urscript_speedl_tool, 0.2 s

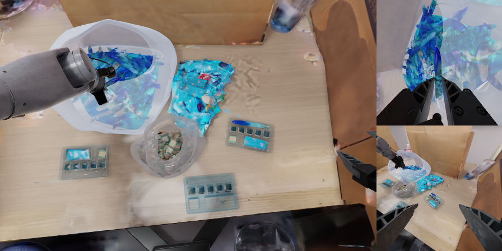R 345 518 193, -39 59 71, 87 -2 49, 82. L -281 742 476, -3 90 44, 41 41 -81, 14. Camera 848, 0 91 41, 100 0 0

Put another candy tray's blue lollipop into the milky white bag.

speedl(in_tool([0.000, 0.000, 0.000, 0.00, 0.00, 0.00]), a=5) # right
rq_move(1) # right
speedl(in_tool([0.023, -0.022, 0.068, 0.10, 0.01, -0.06]), a=5) # left
rq_move(225) # left
